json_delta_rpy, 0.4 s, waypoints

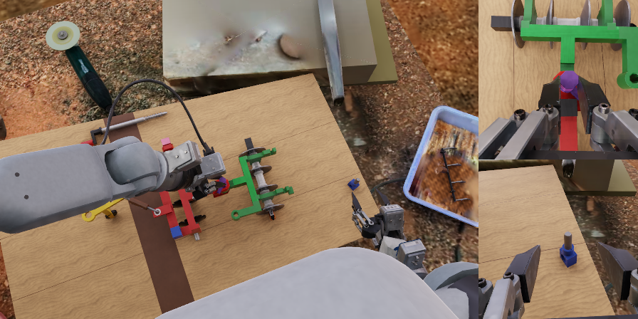R 236 -356 203, 86 -16 -49, -18 -98 0, 55. L 372 -51 239, -2 -52 -86, -100 4 0, 15. Camera 101 9 1213, 30 -11 -95, -35 -94 0

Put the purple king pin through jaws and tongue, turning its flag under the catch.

{"right": {"rotation": {"roll": 0.1, "pitch": -0.1, "yaw": 0.0}, "grip": 0.56}, "left": {"position": {"x": 0.5, "y": -3.7, "z": -1.1}, "rotation": {"roll": 0.3, "pitch": 0.0, "yaw": 7.3}, "grip": 0.00}}
